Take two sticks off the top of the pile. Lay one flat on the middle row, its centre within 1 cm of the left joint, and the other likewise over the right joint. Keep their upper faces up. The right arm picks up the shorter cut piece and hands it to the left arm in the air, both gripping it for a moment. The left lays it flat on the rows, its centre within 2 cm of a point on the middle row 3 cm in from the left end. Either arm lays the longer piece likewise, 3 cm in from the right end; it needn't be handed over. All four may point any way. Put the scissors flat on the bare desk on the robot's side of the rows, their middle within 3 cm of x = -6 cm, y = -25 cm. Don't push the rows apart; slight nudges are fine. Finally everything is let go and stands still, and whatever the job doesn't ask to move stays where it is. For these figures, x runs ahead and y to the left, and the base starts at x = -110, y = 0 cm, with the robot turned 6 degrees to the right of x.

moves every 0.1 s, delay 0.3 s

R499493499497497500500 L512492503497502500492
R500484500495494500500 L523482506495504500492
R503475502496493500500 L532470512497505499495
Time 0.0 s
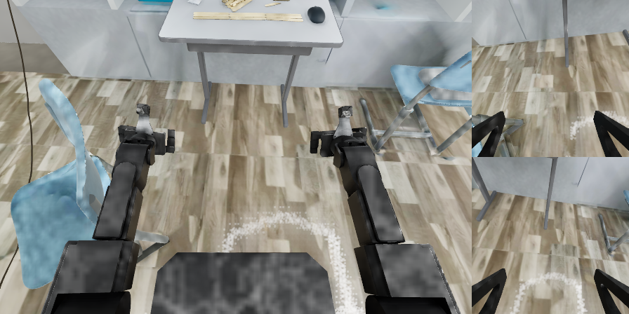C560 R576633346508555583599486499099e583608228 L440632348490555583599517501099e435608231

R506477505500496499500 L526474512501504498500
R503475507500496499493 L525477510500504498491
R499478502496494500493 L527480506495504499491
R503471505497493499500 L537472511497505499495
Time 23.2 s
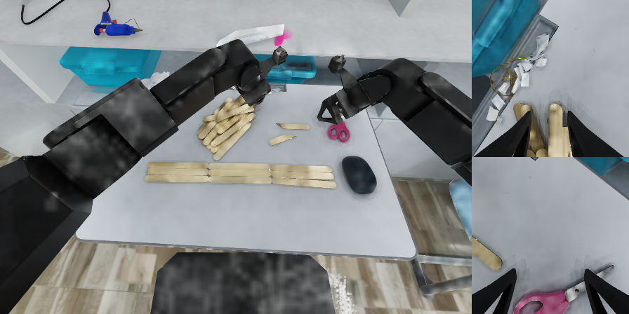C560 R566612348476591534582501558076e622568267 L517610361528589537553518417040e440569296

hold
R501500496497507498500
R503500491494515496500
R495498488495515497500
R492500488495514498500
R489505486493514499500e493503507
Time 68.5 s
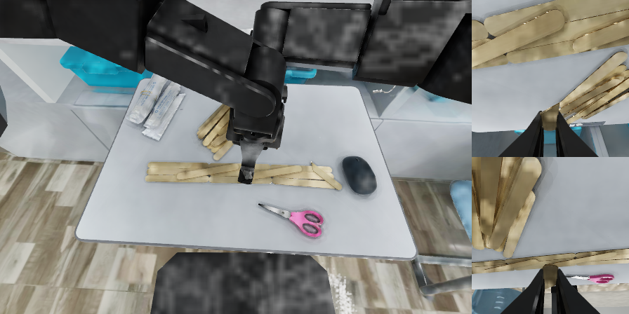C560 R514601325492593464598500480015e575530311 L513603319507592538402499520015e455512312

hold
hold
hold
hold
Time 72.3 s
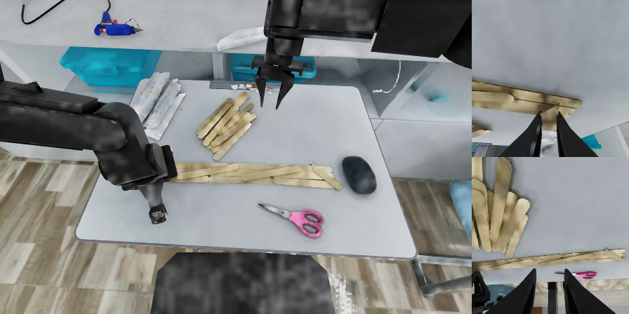C560 R521594336492593464598500480031e577520311 L457614303488592536405500469016e403527293

L497502501
L497502501
L497502501
L497501500
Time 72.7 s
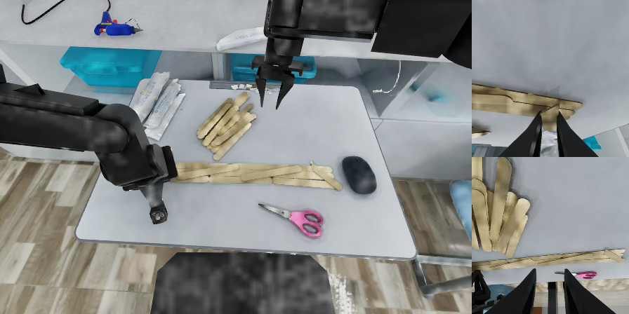C560 R521594336492593464598500480031e577520311 L457615303488592536405500469016e403528293

hold
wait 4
L500500500500499500515
L500500501500499500515
L500501500499500500510
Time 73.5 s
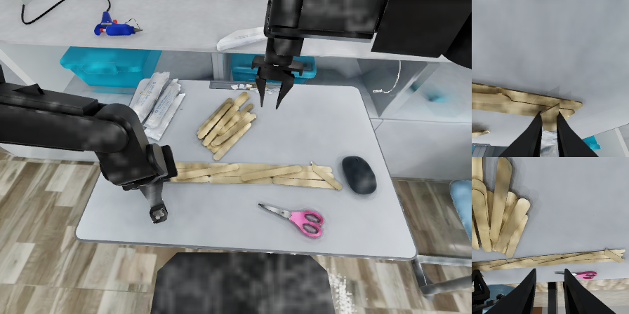C560 R521594336492593464598500480031e577520311 L457615303488592537405500468016e402528293

hold
hold
hold
L501497500
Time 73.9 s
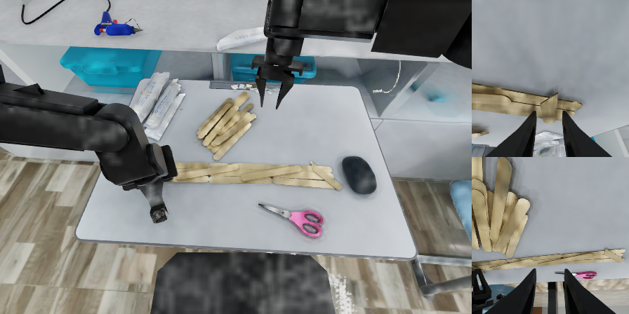C560 R521594336492593464598500480031e577520311 L457615303488592536405500467029e402528293

L501494500
L501479500
L501465501
L502453505503501499500
L504451503503501498500
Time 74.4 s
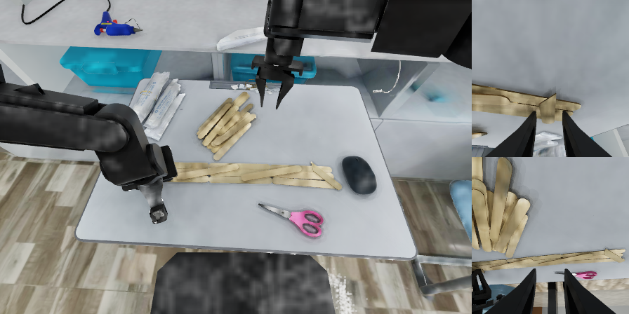C560 R521594336492593464598500480031e577520311 L456614302486593534406499467029e402527293

L504469502503502498500
L503487502502502499500
L501499497
L501499498
